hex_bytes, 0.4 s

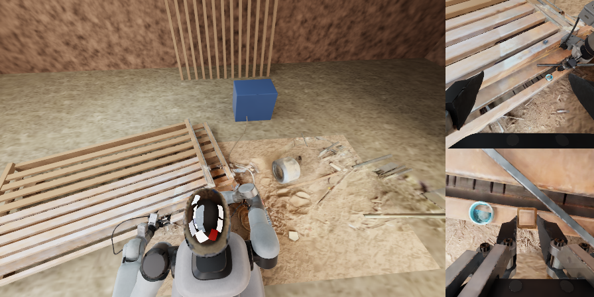R -182 1411 537, -13 96 25, 88 0 48, 21. L -390 1126 375, 17 58 80, 98 0 -21, 92. Camera 1562, 0 77 63, 100 1 0

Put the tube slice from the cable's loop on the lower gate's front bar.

7DF7EF8728077FA80AFFF800800800800800800000
